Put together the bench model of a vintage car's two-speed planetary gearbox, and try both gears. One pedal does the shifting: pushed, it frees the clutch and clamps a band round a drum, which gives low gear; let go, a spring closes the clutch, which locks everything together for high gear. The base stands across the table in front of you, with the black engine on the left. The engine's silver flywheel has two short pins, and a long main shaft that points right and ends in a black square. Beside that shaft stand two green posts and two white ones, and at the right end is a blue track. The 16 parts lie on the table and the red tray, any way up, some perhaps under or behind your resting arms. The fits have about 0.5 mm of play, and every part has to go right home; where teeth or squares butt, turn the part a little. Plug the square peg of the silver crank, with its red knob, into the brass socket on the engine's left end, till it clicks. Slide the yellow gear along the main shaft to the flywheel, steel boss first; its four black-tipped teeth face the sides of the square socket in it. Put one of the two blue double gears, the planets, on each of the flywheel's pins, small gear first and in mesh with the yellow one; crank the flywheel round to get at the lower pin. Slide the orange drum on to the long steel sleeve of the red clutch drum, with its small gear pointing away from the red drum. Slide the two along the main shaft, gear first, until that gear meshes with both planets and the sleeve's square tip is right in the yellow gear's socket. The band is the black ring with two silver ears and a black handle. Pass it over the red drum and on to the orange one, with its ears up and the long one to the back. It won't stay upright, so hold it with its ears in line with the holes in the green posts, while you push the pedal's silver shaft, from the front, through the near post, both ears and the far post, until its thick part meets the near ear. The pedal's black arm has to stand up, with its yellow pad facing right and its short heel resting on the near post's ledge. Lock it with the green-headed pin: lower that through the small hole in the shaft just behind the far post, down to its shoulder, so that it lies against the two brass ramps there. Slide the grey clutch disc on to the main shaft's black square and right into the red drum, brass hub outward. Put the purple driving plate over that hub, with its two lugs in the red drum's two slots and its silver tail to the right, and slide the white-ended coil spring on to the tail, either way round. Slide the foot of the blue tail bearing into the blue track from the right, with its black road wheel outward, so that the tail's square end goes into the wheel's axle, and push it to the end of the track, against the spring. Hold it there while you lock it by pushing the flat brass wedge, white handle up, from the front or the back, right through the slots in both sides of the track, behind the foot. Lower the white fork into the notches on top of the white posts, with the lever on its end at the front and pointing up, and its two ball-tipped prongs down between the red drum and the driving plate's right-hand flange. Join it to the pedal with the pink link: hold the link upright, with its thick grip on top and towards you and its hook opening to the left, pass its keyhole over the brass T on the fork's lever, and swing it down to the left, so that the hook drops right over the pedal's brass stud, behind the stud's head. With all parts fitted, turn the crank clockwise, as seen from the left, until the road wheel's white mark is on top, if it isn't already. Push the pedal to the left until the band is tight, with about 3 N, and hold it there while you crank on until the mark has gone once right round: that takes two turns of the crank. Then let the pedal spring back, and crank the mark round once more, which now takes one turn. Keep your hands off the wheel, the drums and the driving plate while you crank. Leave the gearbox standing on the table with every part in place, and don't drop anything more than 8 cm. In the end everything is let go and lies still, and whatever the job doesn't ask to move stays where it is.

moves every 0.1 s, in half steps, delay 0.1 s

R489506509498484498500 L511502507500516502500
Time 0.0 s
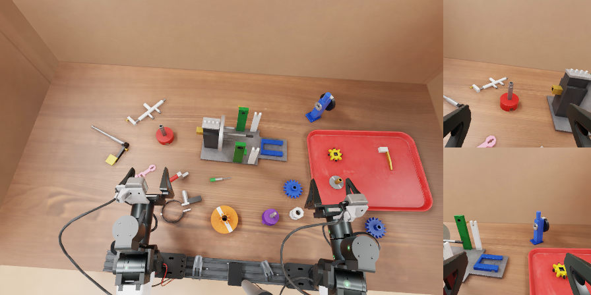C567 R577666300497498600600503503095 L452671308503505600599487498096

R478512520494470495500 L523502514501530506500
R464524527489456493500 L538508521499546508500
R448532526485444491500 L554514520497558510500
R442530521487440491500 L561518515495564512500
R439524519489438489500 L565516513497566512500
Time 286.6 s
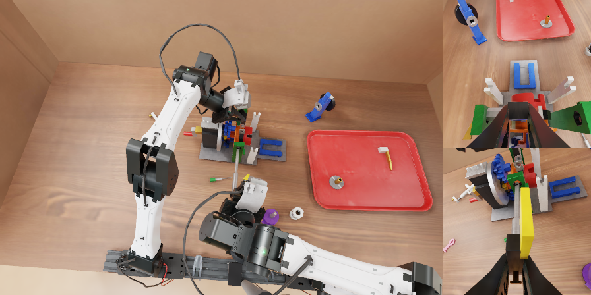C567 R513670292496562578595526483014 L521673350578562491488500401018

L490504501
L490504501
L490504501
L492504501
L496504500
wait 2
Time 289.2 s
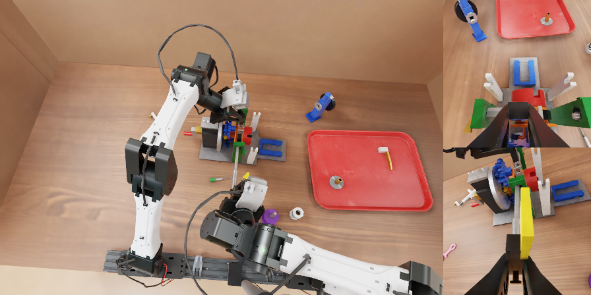C567 R513672294496558581595528484014 L519673350578562491488500401018

R504516506511498493490
R506516505511498493490
R507516507511498493490
R507516507511498491490
R507516509511498491490
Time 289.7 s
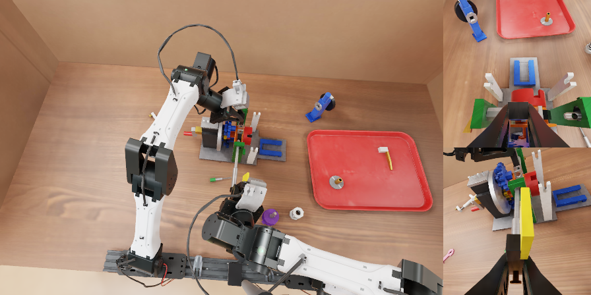C567 R513675296496552585595530486014 L519673350578562491488500401018

R507514509511498491490
R507514509509498491490
R507510509505498490490
R507508511503498492490
R505506512501500492490
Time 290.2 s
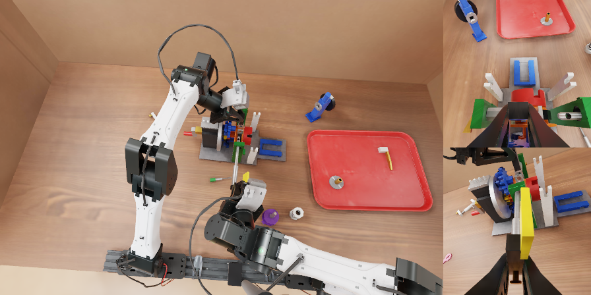C567 R514676298496547588595530489014 L519673350578562491488500401018

R505506512501500492490
R503506512499498494490
R501508514
R501508510
R502508504499498494490
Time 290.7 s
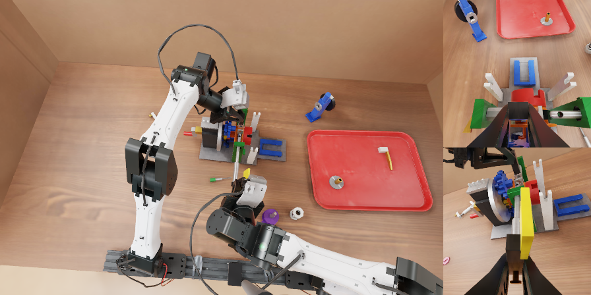C567 R514676300496546589595529489014 L519673350578562491488500401018

R500508502
R500508502
R500508502
R500508502
R500508500
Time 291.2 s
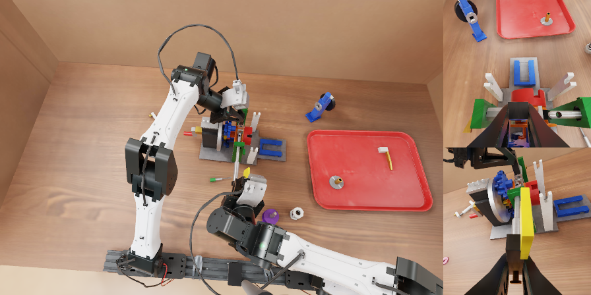C567 R514676301496546589595528489014 L519674350578562491488500401018

R500508500
R500508500
R502506500
R502504498
hold
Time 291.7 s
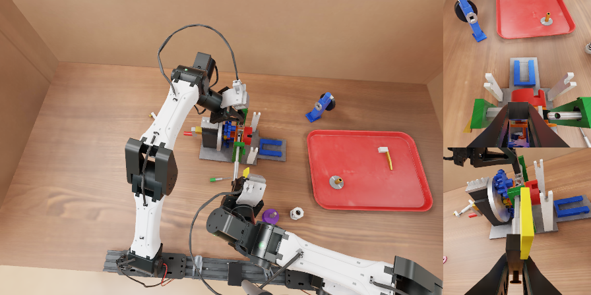C567 R514676301496546589596527490014 L519674350578562491488500401018

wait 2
R502502500
R504504502
R504504504
R504502506
R502498504
hold
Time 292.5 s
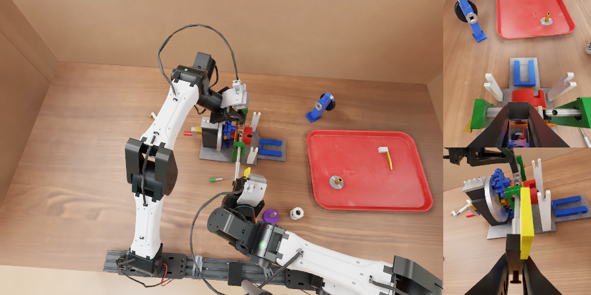C567 R515677301497546589596526489014 L519673350578562491488500401018

hold
hold
R500500504
R501498506
R499498506
R498498504
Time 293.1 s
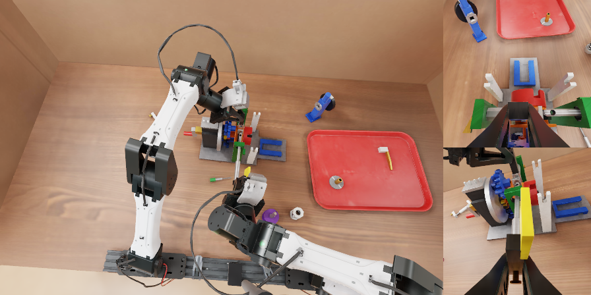C567 R515677302497546589596526489014 L519673350578562491488500401018

R499498506
R499498506
R499498506
R497498506
R497498506
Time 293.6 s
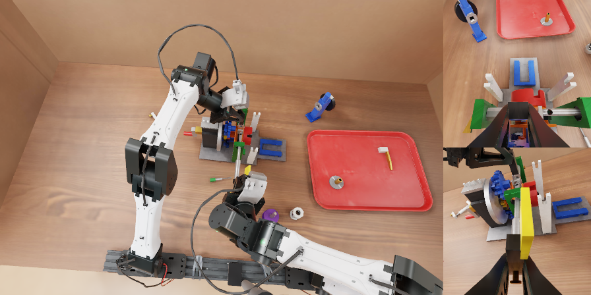C567 R516677303497546589596526489014 L519673350578562491488500401018

R496500504
R496500502
hold
hold
hold
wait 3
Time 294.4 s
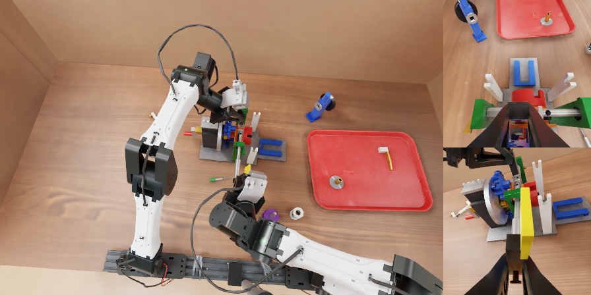C567 R515677303497546589596526489014 L519673350578562491488500401018

hold
R498498504
R499496508
R499496510
R499496512
R499496512
R499496512
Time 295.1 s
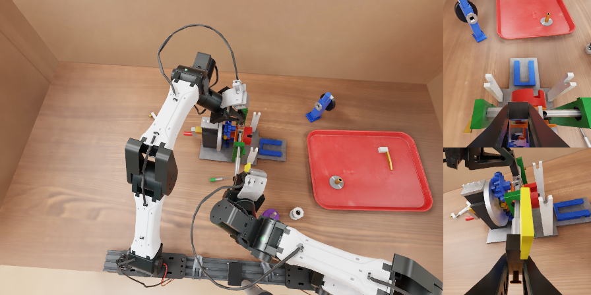C567 R515677305497546589596527489014 L519673350578562491488500401018

R499496512
R499496514
R499496514
R497496514
R497496514
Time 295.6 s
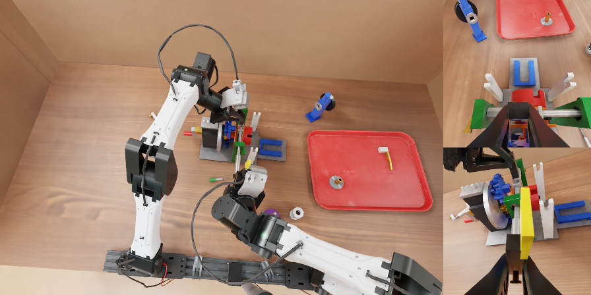C567 R516677307497546589596527490014 L519673350578562491488500401018

R497494514
R497494514
R497494516
R497494516
R497494516
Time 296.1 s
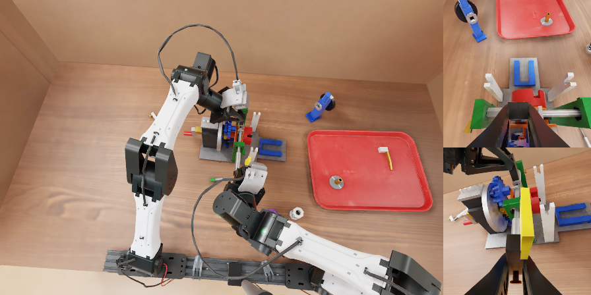C567 R516677309497546589596526490014 L519673350578562491488500401018

R497494516
R497494516
R497494512
R497494508
R497494506
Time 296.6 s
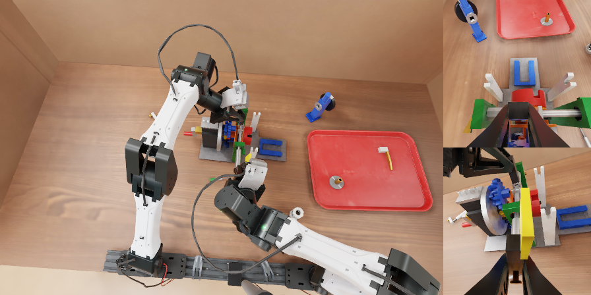C567 R516677311497547588596526490014 L519673350578562491488500401018

R496494504
R496494504
R496494502
R496494500
R496496498
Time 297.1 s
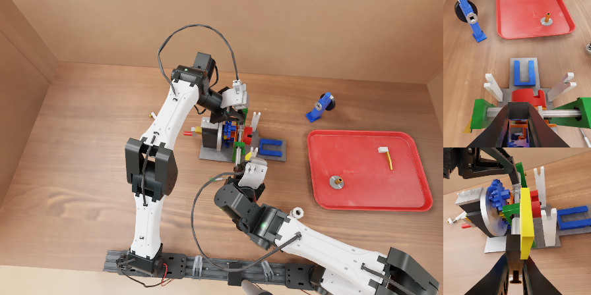C567 R516677312497547588596526489014 L519673350578562491488500401018

R498496498
R498496498
R498496498
R498496498
R498496498
R498496498
R498496500
hold
R500496500
R500494500
R500494502
R500494502
R500494504
